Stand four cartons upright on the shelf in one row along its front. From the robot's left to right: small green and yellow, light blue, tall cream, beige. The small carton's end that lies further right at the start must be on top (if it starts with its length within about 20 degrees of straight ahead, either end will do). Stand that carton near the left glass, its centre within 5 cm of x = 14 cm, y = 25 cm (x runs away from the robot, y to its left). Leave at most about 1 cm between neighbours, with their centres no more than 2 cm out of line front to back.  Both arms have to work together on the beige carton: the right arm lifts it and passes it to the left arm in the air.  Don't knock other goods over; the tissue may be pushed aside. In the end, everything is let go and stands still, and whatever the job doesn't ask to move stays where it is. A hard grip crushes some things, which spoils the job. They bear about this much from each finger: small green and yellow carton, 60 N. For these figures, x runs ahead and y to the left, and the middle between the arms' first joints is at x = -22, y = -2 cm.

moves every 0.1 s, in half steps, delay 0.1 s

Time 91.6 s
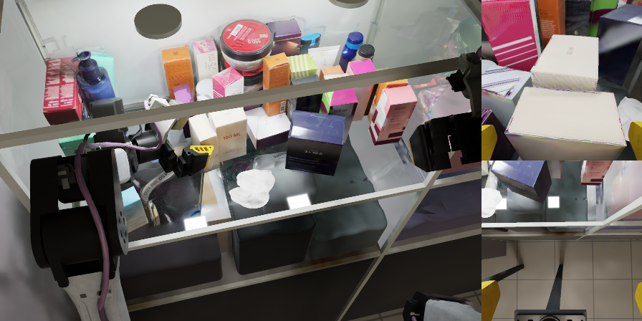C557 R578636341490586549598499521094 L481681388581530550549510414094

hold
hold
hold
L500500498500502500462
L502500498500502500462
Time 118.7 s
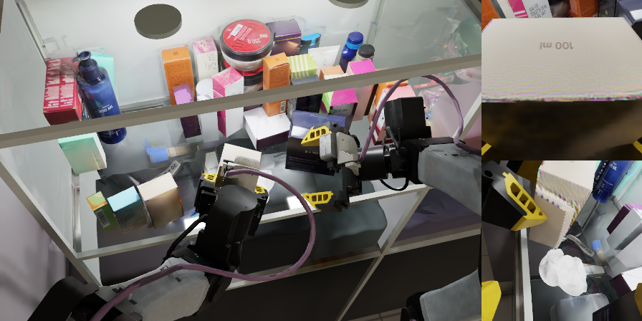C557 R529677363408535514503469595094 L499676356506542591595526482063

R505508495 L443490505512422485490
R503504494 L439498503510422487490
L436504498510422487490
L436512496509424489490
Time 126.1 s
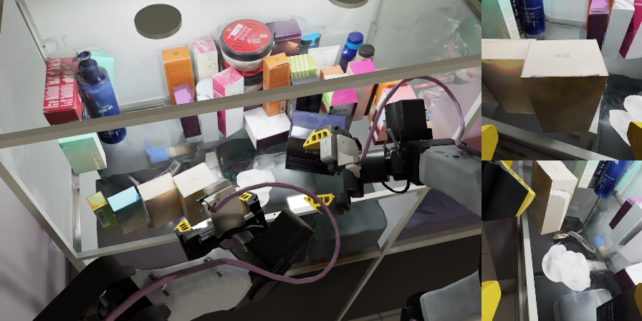C557 R529678362408537515503470595094 L488679344455541579588509546092

hold
hold
hold
hold
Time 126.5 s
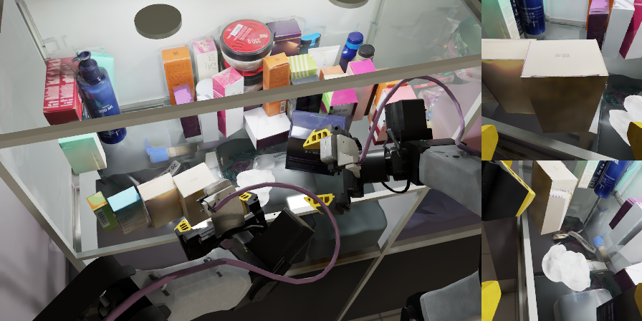C557 R529678362408537515503470595094 L488679344455541579588509546092

done
